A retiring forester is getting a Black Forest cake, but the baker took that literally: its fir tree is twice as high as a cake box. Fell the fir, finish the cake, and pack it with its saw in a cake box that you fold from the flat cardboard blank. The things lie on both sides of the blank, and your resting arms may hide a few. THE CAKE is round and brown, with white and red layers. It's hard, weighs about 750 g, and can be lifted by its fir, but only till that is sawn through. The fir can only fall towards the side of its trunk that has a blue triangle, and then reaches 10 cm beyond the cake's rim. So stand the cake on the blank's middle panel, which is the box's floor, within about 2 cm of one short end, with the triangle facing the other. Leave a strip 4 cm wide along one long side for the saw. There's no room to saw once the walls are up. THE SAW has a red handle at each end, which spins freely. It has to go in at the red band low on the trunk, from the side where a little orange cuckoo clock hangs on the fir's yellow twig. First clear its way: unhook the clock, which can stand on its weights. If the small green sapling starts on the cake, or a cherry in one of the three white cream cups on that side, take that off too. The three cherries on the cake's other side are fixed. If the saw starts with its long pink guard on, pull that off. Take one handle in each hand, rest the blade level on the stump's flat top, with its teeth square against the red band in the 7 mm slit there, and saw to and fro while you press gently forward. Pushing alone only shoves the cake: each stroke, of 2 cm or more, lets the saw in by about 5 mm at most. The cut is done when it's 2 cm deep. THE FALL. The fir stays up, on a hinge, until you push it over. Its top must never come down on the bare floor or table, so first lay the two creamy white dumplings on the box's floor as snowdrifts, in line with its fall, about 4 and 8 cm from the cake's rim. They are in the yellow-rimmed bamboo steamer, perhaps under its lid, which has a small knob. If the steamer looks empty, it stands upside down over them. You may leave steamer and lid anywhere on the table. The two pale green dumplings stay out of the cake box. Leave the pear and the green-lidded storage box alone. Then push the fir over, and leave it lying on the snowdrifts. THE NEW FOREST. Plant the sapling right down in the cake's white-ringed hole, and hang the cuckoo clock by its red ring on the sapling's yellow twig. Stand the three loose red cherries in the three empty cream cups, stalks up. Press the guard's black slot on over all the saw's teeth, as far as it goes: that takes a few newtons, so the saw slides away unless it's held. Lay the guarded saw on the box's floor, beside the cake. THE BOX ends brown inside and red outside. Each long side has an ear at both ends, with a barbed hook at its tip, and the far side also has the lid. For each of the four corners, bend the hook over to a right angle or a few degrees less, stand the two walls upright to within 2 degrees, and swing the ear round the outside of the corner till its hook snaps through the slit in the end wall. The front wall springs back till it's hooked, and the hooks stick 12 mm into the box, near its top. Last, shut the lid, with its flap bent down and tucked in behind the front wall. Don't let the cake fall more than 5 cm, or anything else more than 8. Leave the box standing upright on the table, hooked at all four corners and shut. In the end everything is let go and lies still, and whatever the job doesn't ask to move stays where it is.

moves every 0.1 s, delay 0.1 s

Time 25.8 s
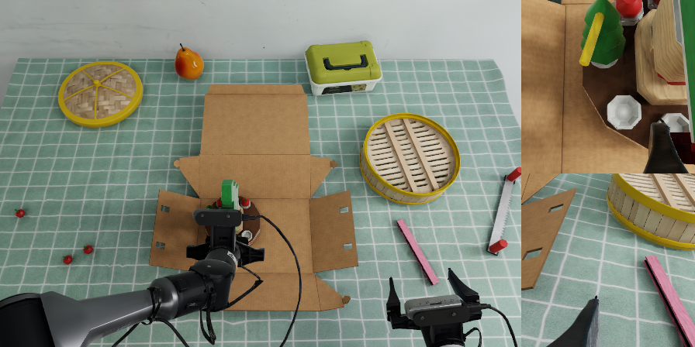C562 R577688297502540592597479507100 L488701320506581558600497494029

L502494491500500499505
L501493485
L499493479
L497496483
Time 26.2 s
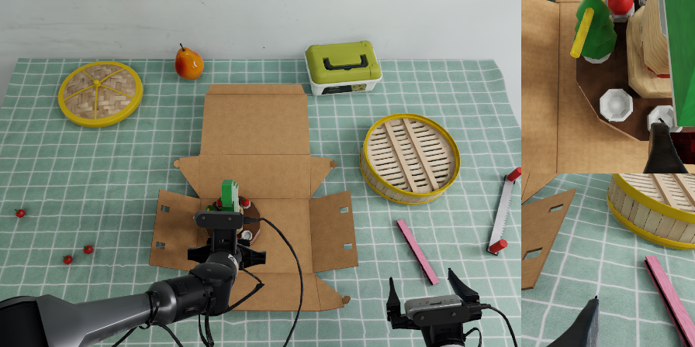C562 R577688297502540592597479507100 L489700317507581558600496493029

L496493485
L496489486
L495484485
L495482486
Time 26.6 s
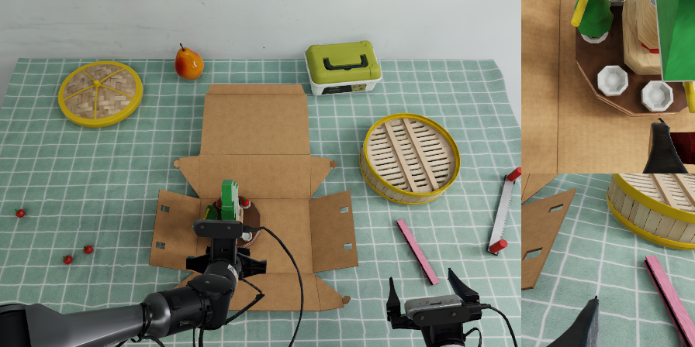C562 R577688297502540592597479507100 L489697313507581558600496493029

L496487491
L498491495
L499495498
L499496498
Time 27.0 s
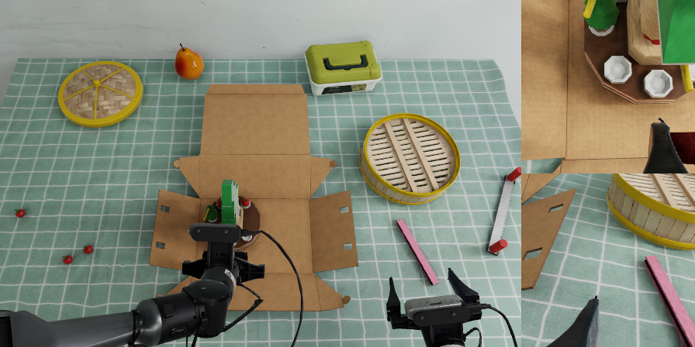C562 R577688297502540592597479507100 L488694310506581558600497494029

L499496499
L499496499
L500496499
L500498499
hold
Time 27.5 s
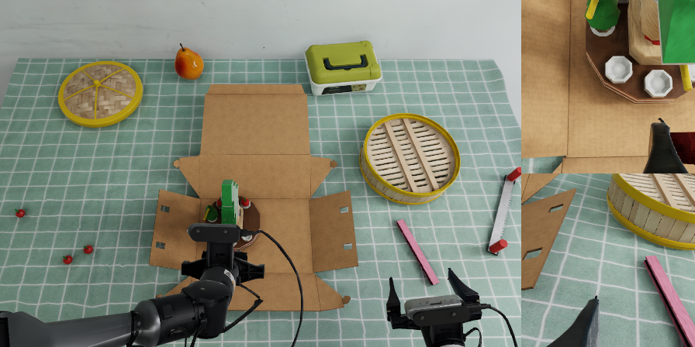C562 R577688297502540592597479507100 L488693310506581558600497494029

hold
hold
L494493504
L489486507499499500500
L481479513498497500500
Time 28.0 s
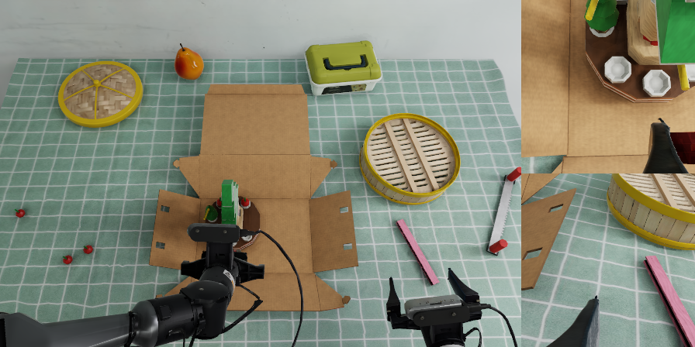C562 R577688297502540592597479507100 L488692310507581558600496494029

L474475518497496499500
L471479521498495500500
L472483521498496500500
L473489524499495501500
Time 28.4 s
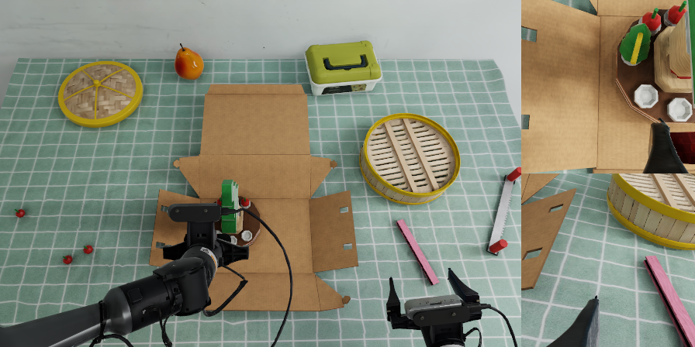C562 R577688297502540592597479507100 L480684316505583556600495499029

L472493526499495501500
L471498529500494502500
L471502532500494502500
L476504529501495501500
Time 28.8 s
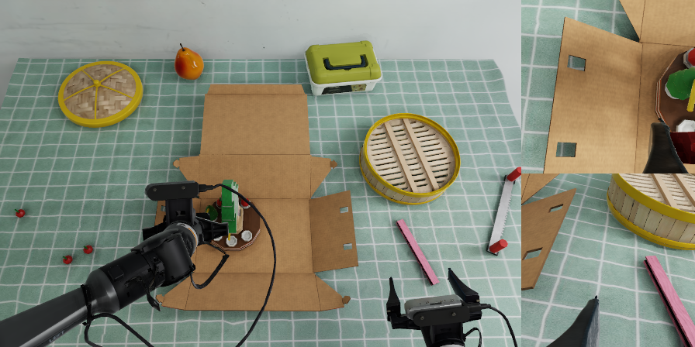C562 R577688297502540592597479507100 L469682324498584555600498506029

L479509531501496501500
L478512533500496502500
L476514535500495502500
L485510525501497501500
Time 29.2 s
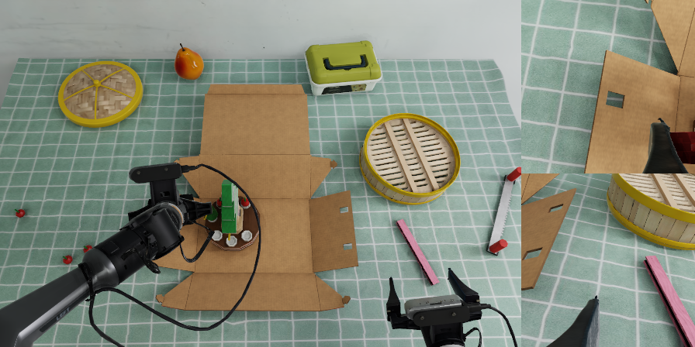C562 R577688297502540592597479507100 L461684333492584554599501514029

L485512524501498500500
L481514528502497501500
L475516534502497501500
L473518535503497501500
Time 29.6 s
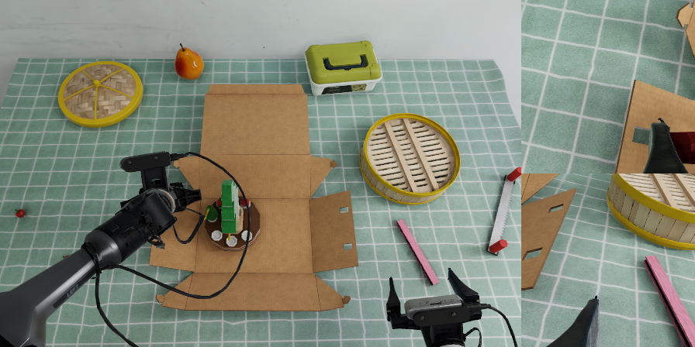C562 R577688297502540592597479507100 L454689341488584553598502519029

L473518535503497501500
L473519534503497501500
L473519533504497501500
L472520533504498500500
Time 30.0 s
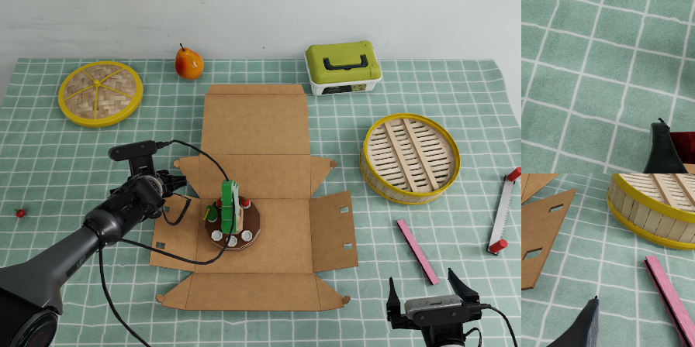C562 R577688297502540592597479507100 L445695351484583554597503524029

L480515526504499499500
L482514523503499499500
L482515522503499499500
L480517524503499499500
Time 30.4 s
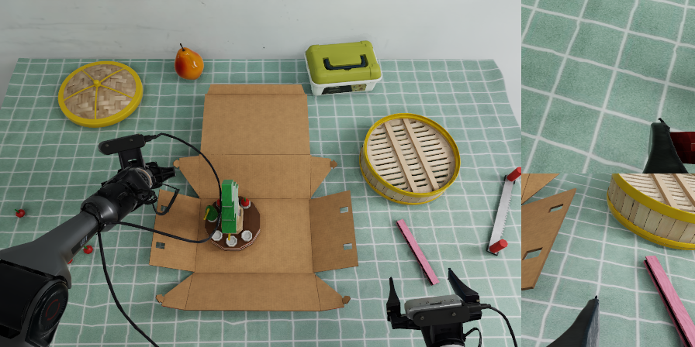C562 R577688297502540592597479507100 L437700358482581555596503527029

L479517523503499499500
L482515520503499499500
L488511515
L491512512
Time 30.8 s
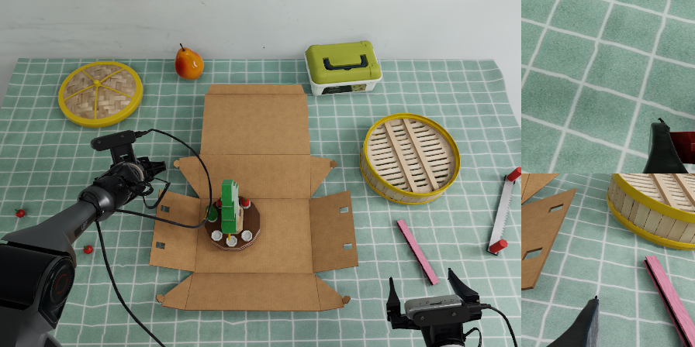C562 R577688297502540592597479507100 L430705364480580557596503530029

L493512510
L494512509
L496510507
L498509505
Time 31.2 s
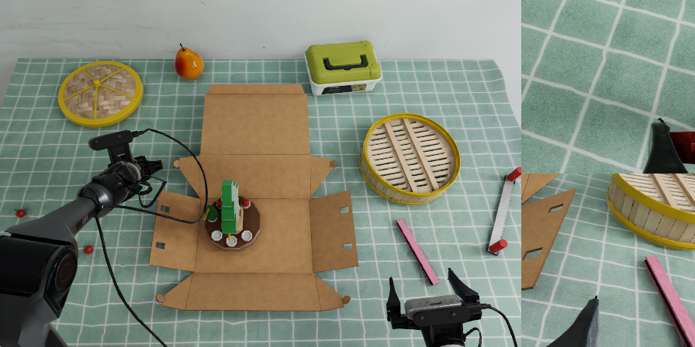C562 R577688297502540592597479507100 L428708366480580557595502530029

L499510504
L500512504
L500513503
L500512501
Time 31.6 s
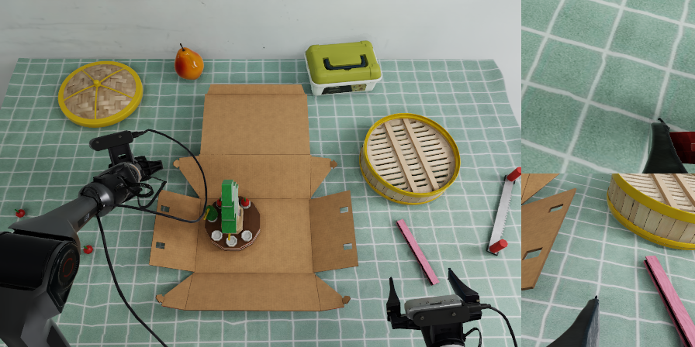C562 R577688297502540592597479507100 L428710367480579558595502530029

L500510500
L500508499
L500508498
L499508498
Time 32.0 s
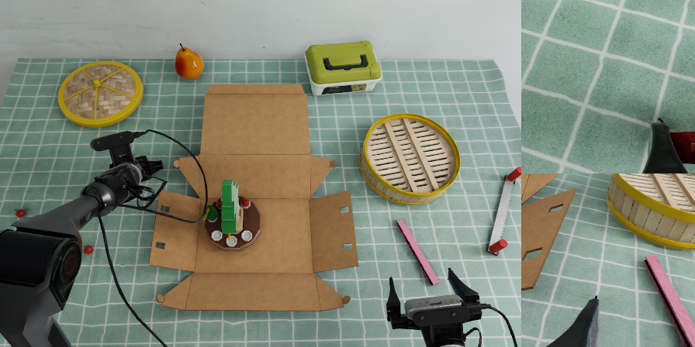C562 R577688297502540592597479507100 L428710368480579559595502530029

L500508498
L500506499
L500504499
hold
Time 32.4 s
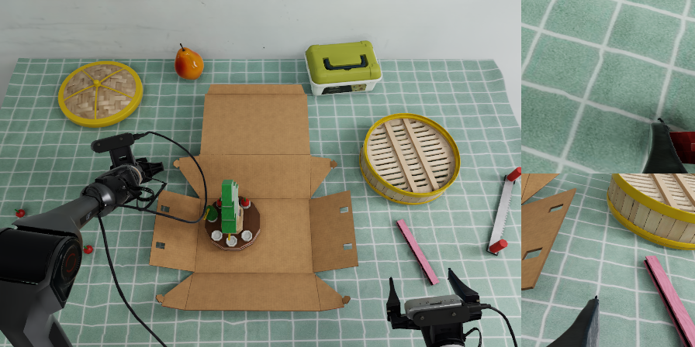C562 R577688297502540592597479507100 L428712368481579558596501529029

hold
hold
L500501499500499500521
L500501499500499500521
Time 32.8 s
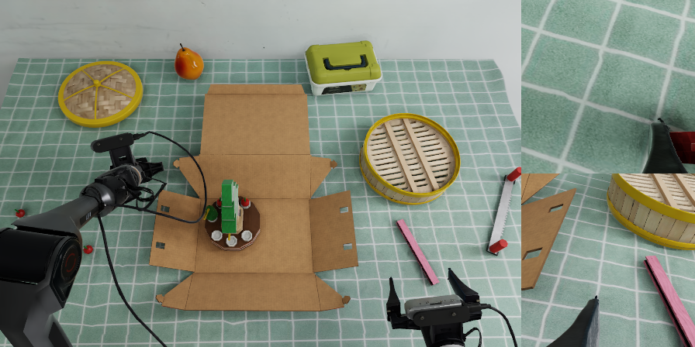C562 R577688297502540592597479507100 L428712368482579558596501529034

L500501500500500500512
hold
L500498501
hold
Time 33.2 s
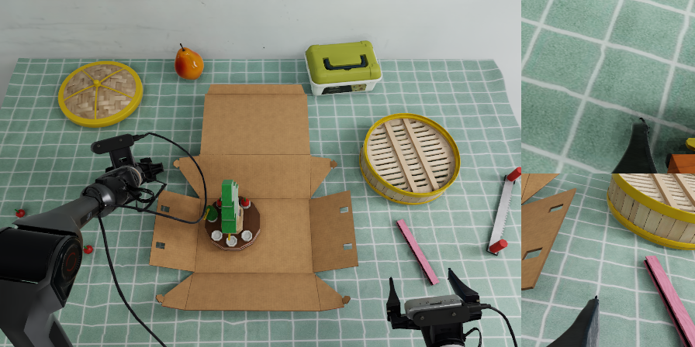C562 R577688297502540592597479507100 L428713367481579558595501530049

L503491495
L506484490
L506479486
L507477485
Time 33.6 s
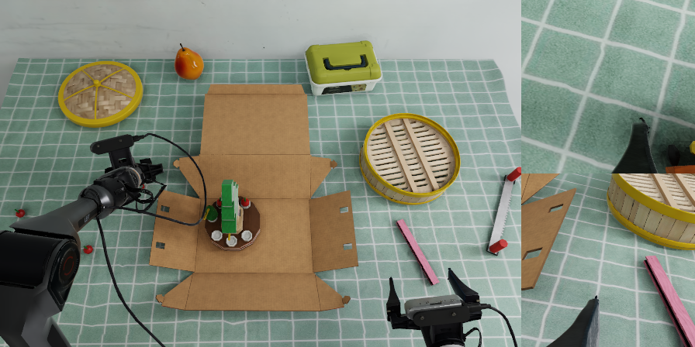C562 R577688297502540592597479507100 L428710366482579558596501528049

L503484489
L501491493
L500495496
L500497497
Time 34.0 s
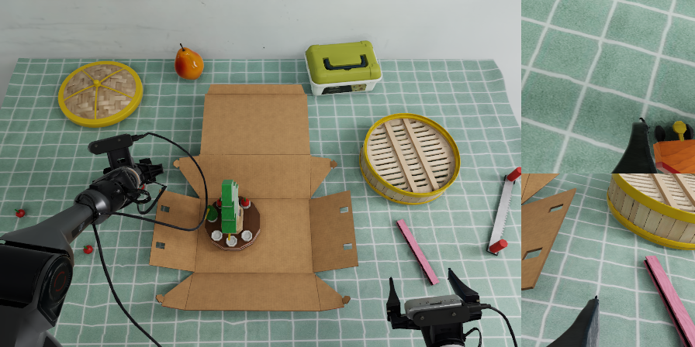C562 R577688297502540592597479507100 L429706363482579559596501528049

L500496497
L500496498
L500497498
hold
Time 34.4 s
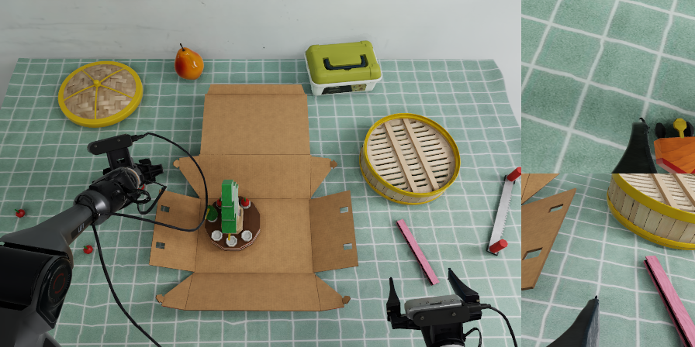C562 R577688297502540592597479507100 L429706363482579558596501529049

hold
hold
hold
L507495497500503499500
L514490493501506498500
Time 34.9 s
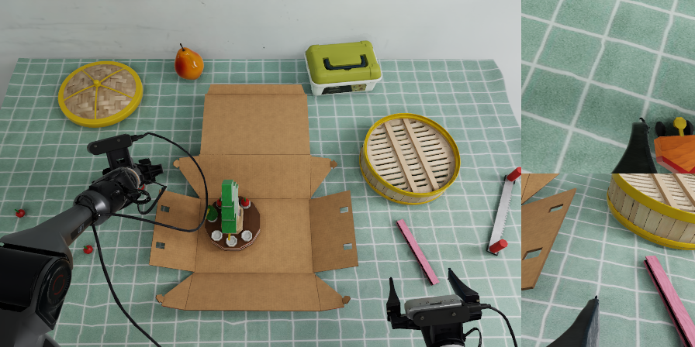C562 R577688297502540592597479507100 L430705362482579558596501529049

L527482487503512497500
L536475483504517496500
L541474483506520495496
L541475484507520495500
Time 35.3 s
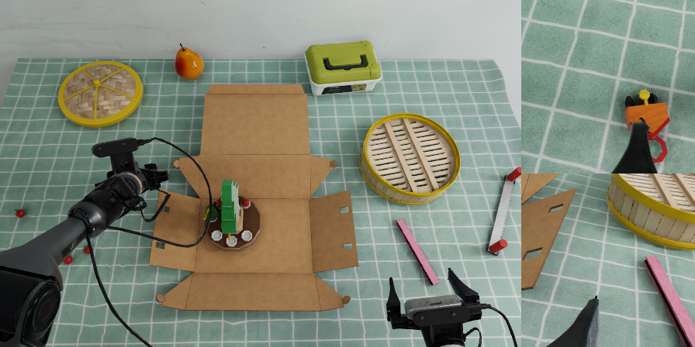C562 R577688297502540592597479507100 L437699357491579561598498517049

L532481488507516496500
L529483489507514496500
L528484488508514496500
L532482484509516495500
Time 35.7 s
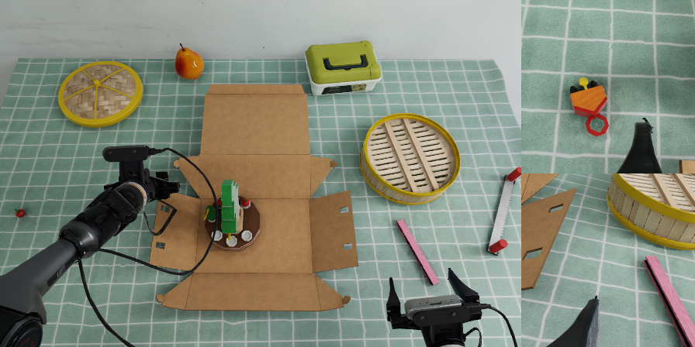C562 R577688297502540592597479507100 L447693351505575566600494500046

L536480482511518495500
L526484489509513496500
L526484488510512496495
L529483484511513495495
